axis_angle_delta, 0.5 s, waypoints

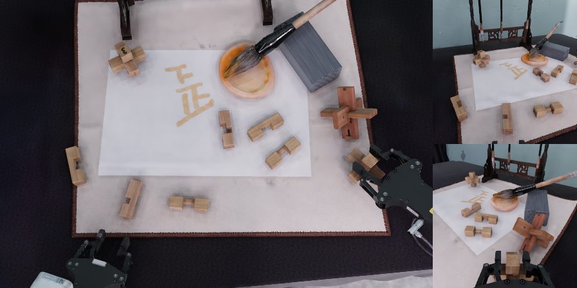R 365 -231 60, 73 64 -24, 66 -75 -1, 32. L 256 172 38, 86 -29 -41, -31 -95 2, 32. Camera 143 -5 860, 31 1 -95, -3 -100 -2

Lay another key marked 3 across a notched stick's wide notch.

right position: -0.9 2.0 4.0; rotation: -0.63 0.77 -0.12 10.6; gripper: 7.0
left position: 0.0 0.0 0.0; rotation: -0.44 -0.62 -0.65 0.1; gripper: 3.2
